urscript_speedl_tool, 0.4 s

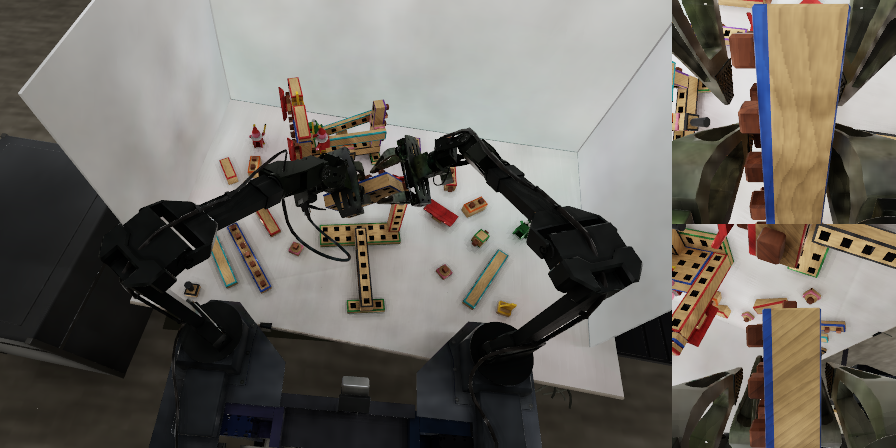R 102 733 522, -71 70 7, 17 28 -94, 66. L 71 750 521, 48 80 34, 20 28 -94, 43. Camera 996, 1 87 50, 100 -1 0

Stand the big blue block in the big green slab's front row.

speedl(in_tool([0.023, -0.003, -0.043, 0.03, 0.05, -0.12]), a=5) # right
rq_move(1) # right
speedl(in_tool([-0.015, -0.017, -0.004, 0.01, -0.07, 0.06]), a=5) # left
rq_move(255) # left
